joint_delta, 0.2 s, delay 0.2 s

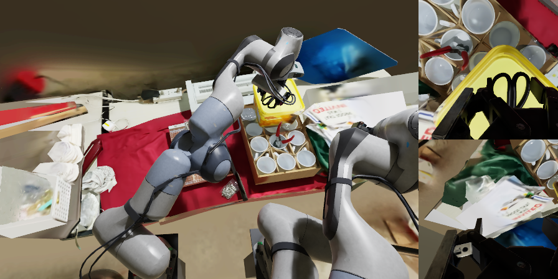R joints -28 -65 -15 -155 -17 122 5, 244 -508 419, 40 -32 -86, 62 79 -1, 88. L joints -37 62 -21 -26 19 84 -3, 560 -275 239, -4 4 -100, 68 73 0, 61. Camera -123 16 1096, 51 -2 -86, -6 -100 -1

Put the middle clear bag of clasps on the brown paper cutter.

L502498503497495501499462
